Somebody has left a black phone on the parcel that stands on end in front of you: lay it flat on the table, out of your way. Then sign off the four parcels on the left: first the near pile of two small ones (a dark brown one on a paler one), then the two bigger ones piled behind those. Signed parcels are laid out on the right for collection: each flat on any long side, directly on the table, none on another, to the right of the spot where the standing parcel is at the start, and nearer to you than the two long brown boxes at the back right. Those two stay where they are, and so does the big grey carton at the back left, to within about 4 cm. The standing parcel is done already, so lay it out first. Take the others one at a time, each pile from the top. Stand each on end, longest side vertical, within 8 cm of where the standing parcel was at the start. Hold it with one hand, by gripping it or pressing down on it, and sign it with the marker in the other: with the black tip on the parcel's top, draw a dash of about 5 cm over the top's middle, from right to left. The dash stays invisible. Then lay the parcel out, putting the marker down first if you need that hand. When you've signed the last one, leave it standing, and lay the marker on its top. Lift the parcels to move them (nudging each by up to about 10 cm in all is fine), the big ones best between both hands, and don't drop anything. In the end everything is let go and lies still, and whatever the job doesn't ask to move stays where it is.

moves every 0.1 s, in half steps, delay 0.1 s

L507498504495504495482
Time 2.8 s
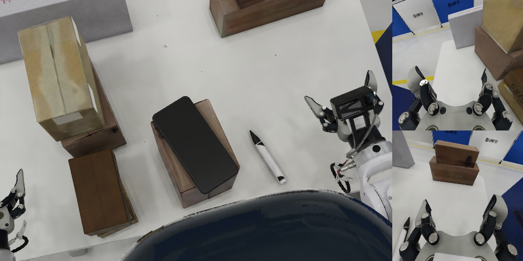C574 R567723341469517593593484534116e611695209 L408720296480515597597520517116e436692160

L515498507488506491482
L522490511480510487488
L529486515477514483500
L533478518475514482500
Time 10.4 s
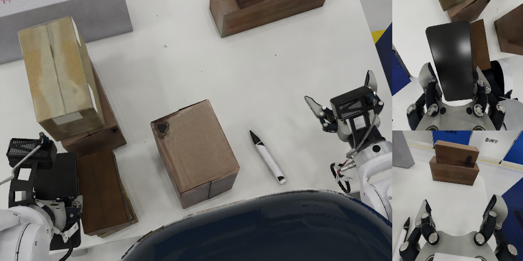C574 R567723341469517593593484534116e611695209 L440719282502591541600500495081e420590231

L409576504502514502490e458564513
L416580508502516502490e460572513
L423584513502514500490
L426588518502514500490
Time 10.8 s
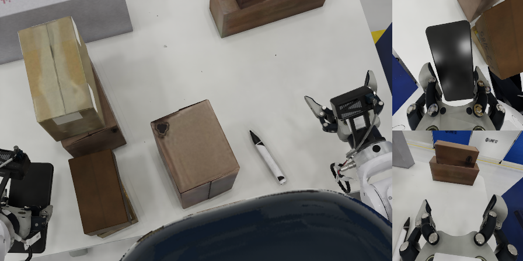C574 R567723341469517593593484534116e611695209 L423735282507591540599500483081e413602234

L435588522502514500490
L443584526502512500490
L459566528502510500490
L469552526502508500490e491560504
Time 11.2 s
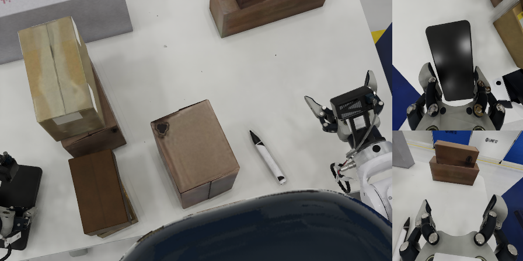C574 R567723341469517593593484534116e611695209 L411753284511591539596500474081e410619239

L485536519e492544498
L493526513
L500514510
L501506513
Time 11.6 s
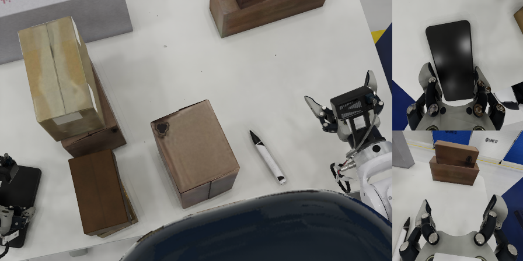C574 R567723341469517593593484534116e611695209 L408761285512591539596500471081e409627240

L501498513502500500518
L500500500500500500518
L500500500500500500514
hold
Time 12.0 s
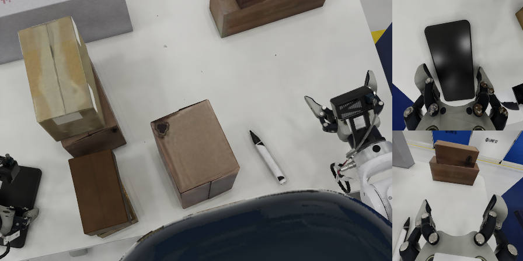C574 R567723341469517593593484534116e611695209 L409762285512592538596500471096e410628240

L499496506
L499496506
R494500499496494501460 L499474506
R486500497489488502460 L501452506
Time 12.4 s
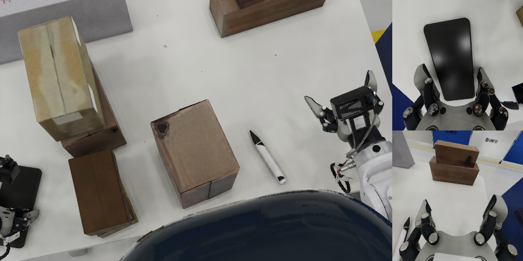C574 R567724341468518593592484535110e611695210 L409761285512592538596499471097e409627239

R481496496483480502465 L517428508506502499500
R475494494481474502484 L536416506511506498500
R475490494480472499494 L554408506513508495500
R473490494478470499500 L564404508516510493500e486430454
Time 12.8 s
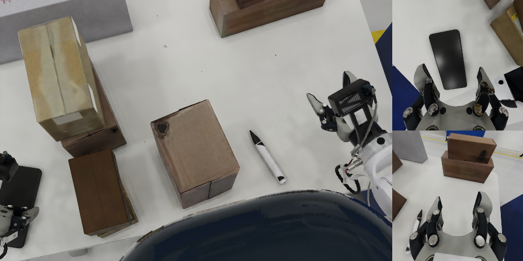C574 R562724339453529583586492551070e616692213 L414748285514590542595500468097e409616236

R471488493478470499500 L573408511518510494460e486438452
R471490493478470497500 L581412514518510492460
R471492491479470495500 L591420517518512492460
R471494491477468493500 L592428519518512492460
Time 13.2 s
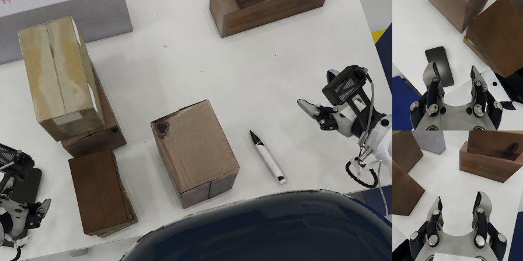C574 R555723337437543564572502569070e622689222 L428731286521584550592500462060e407604229

R471494491477468491500 L602442519519514490460
R471492493480470489500 L606454520521514490461e495502495
R469494491482470490500 L612472520521516490477e492524506
R468494489482468488500 L616486520519514488494
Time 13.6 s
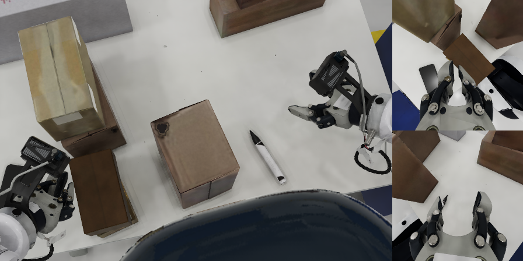C574 R549723334428557540555511583070e624685235 L448720290531575559588501453003e408602228

R468494489483468486500 L615506518517514488500
R468492489483468484500 L614520514517516488500
R468494489485468484500 L594530511515512489500e509574543
R466492488485468484500 L576534509512510491500e507574534
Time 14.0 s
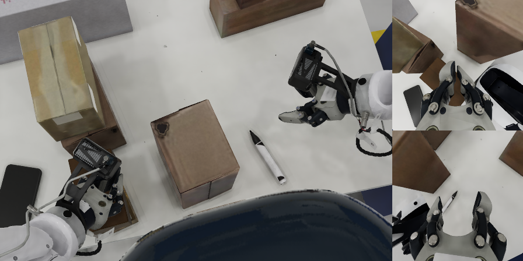C574 R542723329428568514535519592070e622682249 L470722293542564564583500445000e409611235

R464494486488468483500 L552528508510506492500
R462494485490466481500 L536520506505504495500
R463496483492466482500e469462571 L518510504
R463494483494466482500e469456571 L507502506
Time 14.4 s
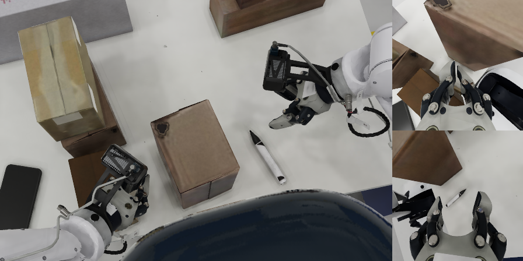C574 R535723325437577490515525596070e615679263 L480727294548558566581499441000e411622240

R469500483495464478500 L501498504
R463500481496464481500 L501496504
R457500480498464483500 L501496504
R459502480498464483500e458444560 L501498504
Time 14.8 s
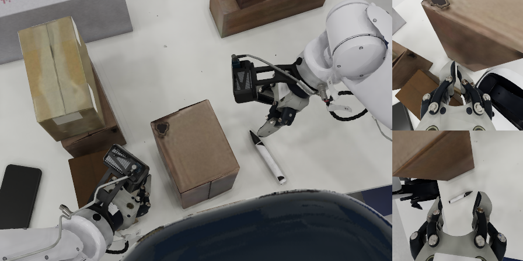C574 R528723320453584472494528596070e606672275 L480727294548558566581499441000e411622241

R469504483502468484500 L499498504
R474504486504472484500
R478504489500480490500e471462530
R485502494502486492500
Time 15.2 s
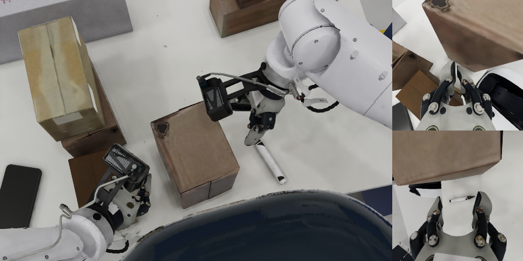C574 R521724316468588464476530592070e598664283 L480727295548558566581500441000e411622241

R498502502501494494500
hold
hold
hold
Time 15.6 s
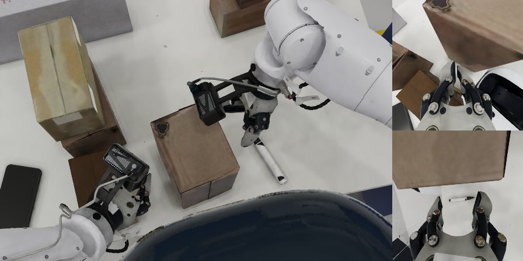C574 R520724316472589463473530592070e596661286 L480727295548558566581500441000e411622241

hold
R494514492500498500500 L510510509
R489528487500496498500 L519518517500498500500
R488532483 L523522517
R492520488e500484508 L514516509
